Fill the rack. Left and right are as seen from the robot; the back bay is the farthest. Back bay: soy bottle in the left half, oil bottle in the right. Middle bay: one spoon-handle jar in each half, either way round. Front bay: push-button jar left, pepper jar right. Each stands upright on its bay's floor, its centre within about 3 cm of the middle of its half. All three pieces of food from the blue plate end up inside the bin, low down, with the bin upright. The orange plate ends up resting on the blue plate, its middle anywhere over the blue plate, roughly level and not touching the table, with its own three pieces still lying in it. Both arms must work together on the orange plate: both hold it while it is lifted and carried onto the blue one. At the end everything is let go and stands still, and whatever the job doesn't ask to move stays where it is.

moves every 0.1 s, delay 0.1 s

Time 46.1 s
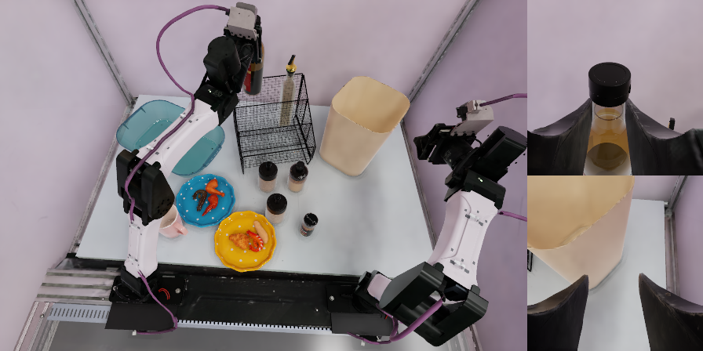C559 R608640368493527596600502506045 L494607427526474593597504474028

L496530512
L497529512499500498490
L497535512497500498490
L498539513496501498490
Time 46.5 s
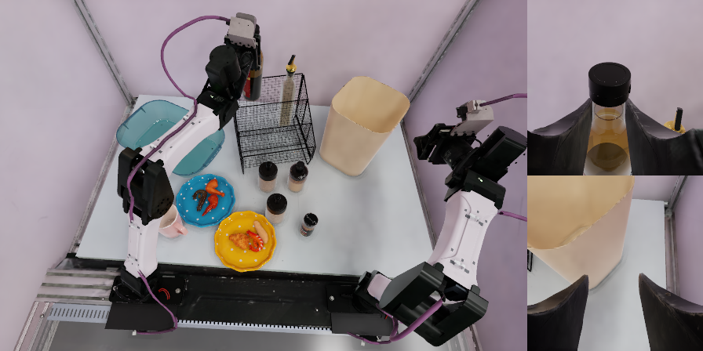C559 R608640368493527596600502506045 L493613428525475594597504475028

L498549514495501498490
L497557515494500498490
L498554514495500499490
L499557512496500499490
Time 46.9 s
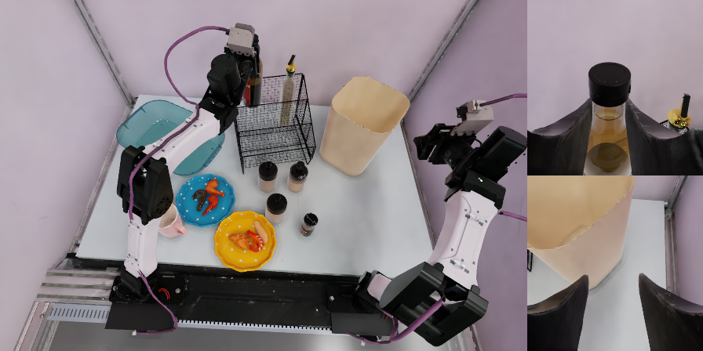C559 R608640368493527596600502506045 L493621430525479594597501474028

L500559510
L499558509
L499556509
L499549508
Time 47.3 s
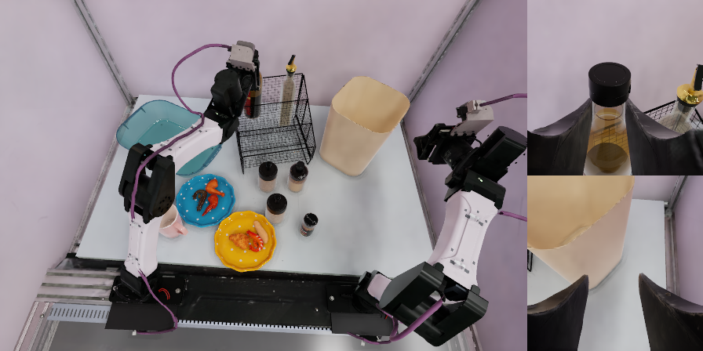C559 R608640368493527596600502506045 L493634430525481595597501474028

L498541506
L497534505
L497530505
L497529506
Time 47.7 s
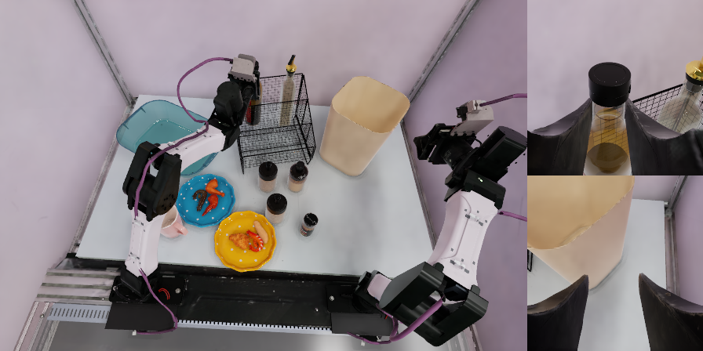C559 R608640368493527596600502506045 L493642431525481595597501474028

L498528506
L498530506
L498532505
L497534505
